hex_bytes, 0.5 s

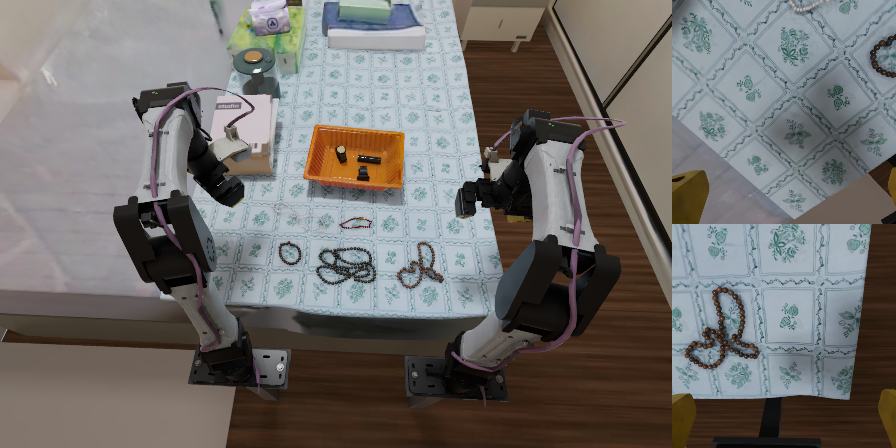R 317 646 416, -4 100 8, 100 4 -5, 94. L -258 643 489, 9 99 8, 72 -1 -69, 94. Camera 843, 0 85 52, 100 0 0

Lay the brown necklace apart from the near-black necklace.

7F180C7FA8087FF805012800800800800800800009
